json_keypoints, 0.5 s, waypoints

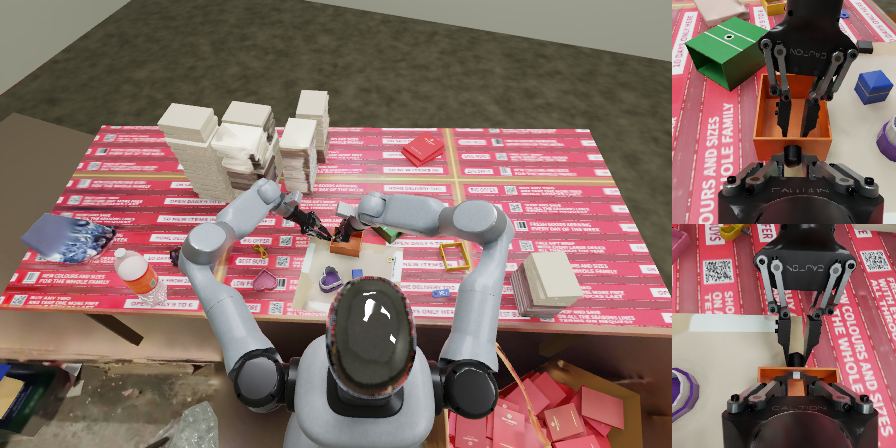R 568 81 36, 20 42 -89, 97 -18 13, 18. L 573 105 38, -11 -68 -72, -99 17 -1, 20. Camera -154 36 1192, 56 3 -83, 3 -100 -2
{"right": {"points": [544.7, 30.4, 142.6, 549.9, 84.2, 33.8, 586.7, 77.2, 38.7]}, "left": {"points": [586.1, 187.3, 124.9, 553.7, 108.7, 37.9, 592.7, 102.0, 38.4]}}

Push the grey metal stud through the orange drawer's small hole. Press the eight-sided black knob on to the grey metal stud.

{"right": {"points": [545.1, 28.4, 140.2, 558.9, 82.0, 33.2, 578.4, 78.5, 35.9]}, "left": {"points": [587.6, 189.5, 121.8, 563.7, 108.2, 36.3, 583.3, 104.6, 36.5]}}
